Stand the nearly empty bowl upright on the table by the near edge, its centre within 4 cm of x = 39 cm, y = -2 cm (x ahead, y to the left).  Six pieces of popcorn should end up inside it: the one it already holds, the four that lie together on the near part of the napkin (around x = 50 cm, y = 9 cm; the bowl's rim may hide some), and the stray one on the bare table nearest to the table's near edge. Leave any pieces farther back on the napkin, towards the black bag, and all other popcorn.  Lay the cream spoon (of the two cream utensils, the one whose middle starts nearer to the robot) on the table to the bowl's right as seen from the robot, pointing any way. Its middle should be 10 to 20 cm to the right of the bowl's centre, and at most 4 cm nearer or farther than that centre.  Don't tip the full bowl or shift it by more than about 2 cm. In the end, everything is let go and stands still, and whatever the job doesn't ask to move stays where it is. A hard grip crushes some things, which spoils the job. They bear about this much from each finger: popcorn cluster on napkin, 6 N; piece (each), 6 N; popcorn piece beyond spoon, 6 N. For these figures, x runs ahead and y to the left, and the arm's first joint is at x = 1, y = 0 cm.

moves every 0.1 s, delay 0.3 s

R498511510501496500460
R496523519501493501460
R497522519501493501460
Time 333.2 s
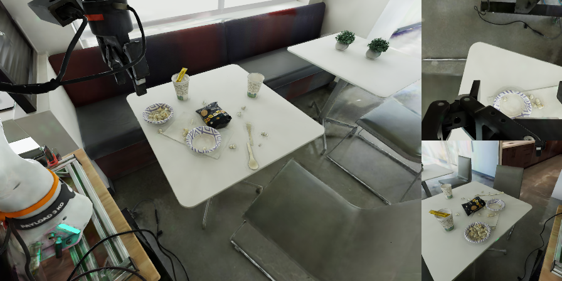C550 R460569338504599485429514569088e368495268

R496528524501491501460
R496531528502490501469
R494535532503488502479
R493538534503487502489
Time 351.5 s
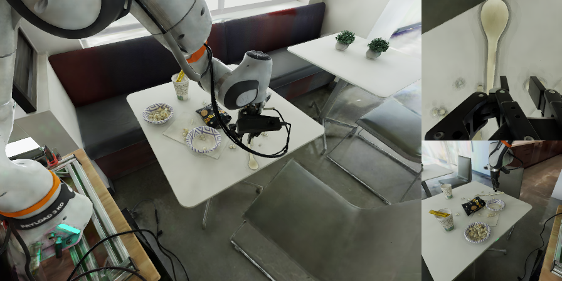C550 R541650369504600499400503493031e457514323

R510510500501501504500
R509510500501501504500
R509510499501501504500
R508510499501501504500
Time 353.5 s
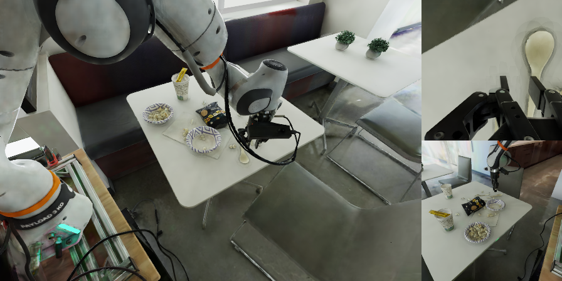C550 R548655368499600500400499496031e463521323

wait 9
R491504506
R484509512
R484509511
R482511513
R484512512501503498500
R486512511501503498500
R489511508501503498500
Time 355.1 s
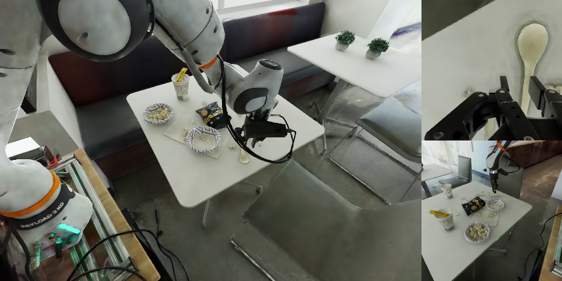C550 R544657371498600499400498495031e462521325

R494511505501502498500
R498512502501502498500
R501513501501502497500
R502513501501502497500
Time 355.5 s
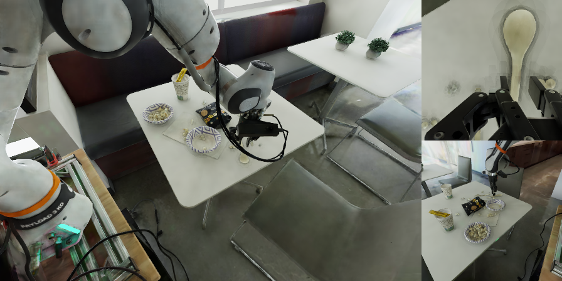C550 R540659374498600499400498496031e461521327

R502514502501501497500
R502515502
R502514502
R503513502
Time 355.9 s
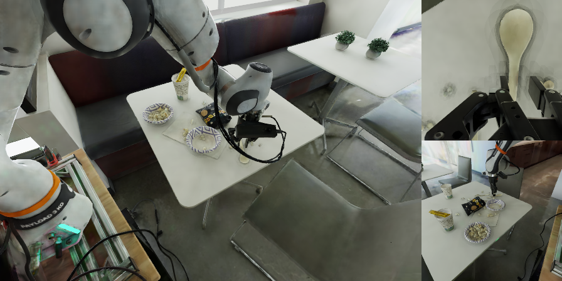C550 R539660373498600499400498497031e461521327

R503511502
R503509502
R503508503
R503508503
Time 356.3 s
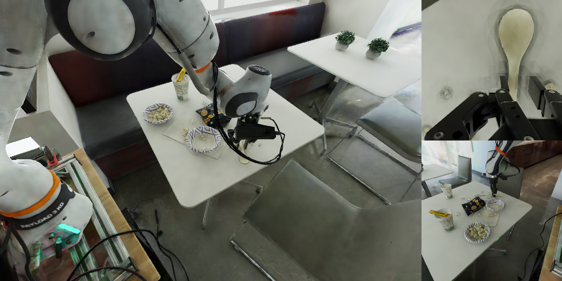C550 R539662373498600499400498497031e462522327

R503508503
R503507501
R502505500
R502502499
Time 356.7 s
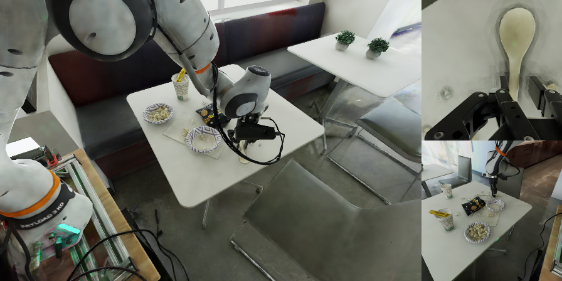C550 R539663374499600500400499497031e462523327

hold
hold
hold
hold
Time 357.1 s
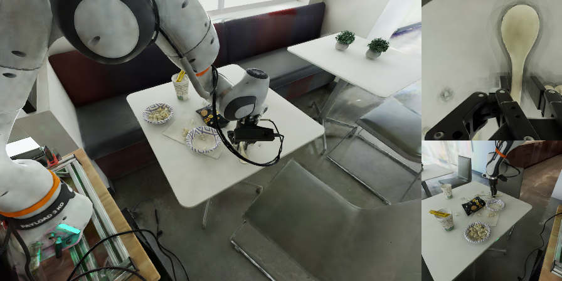C550 R539664374500600500400500498031e462523328

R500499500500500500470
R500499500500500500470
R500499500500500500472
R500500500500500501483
